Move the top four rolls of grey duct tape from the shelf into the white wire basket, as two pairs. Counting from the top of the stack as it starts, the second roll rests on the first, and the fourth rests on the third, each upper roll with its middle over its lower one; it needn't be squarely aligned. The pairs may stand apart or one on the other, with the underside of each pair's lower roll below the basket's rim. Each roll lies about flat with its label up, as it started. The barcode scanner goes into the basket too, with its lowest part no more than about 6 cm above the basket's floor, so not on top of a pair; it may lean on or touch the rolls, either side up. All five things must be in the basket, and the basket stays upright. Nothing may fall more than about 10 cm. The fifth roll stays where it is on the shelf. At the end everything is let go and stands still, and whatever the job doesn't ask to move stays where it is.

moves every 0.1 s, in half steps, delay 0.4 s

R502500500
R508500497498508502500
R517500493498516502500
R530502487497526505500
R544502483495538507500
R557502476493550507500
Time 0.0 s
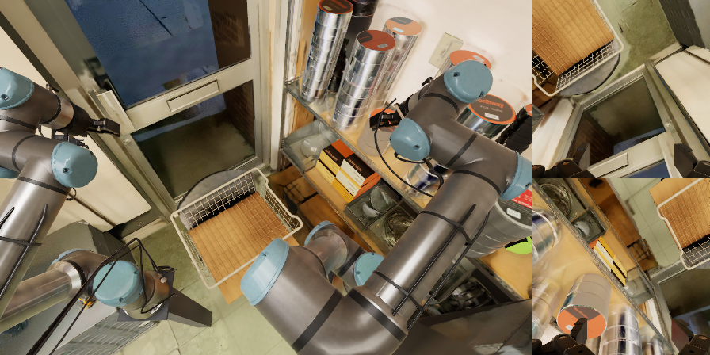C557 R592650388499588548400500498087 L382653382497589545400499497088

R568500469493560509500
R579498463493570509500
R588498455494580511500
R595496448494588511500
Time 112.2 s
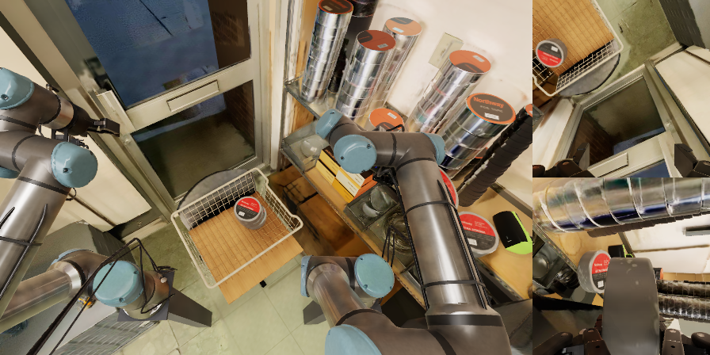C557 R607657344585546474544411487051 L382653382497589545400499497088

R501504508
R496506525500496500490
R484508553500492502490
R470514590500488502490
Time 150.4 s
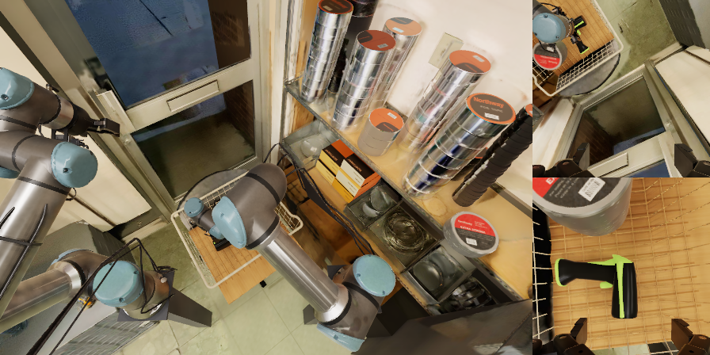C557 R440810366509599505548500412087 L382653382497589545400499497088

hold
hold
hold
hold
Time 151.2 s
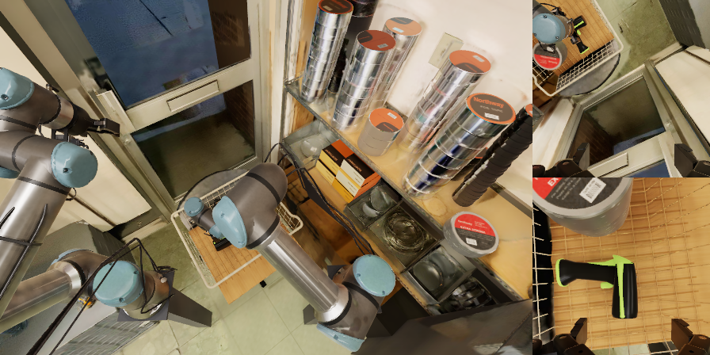C557 R440810367509599505548500412087 L382653382497589545400499497088

hold
hold
hold
hold
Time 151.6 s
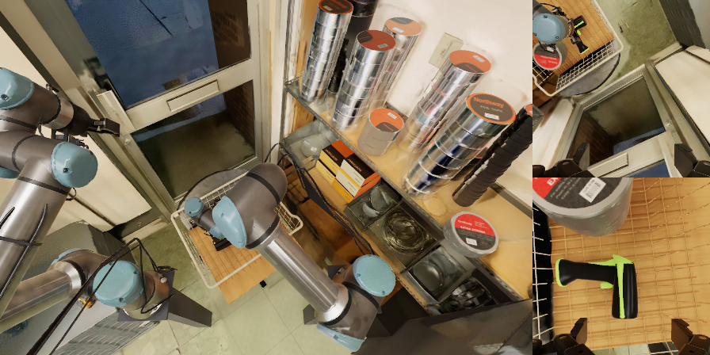C557 R440810367509599505548500412087 L382653382497589545400499497088

done
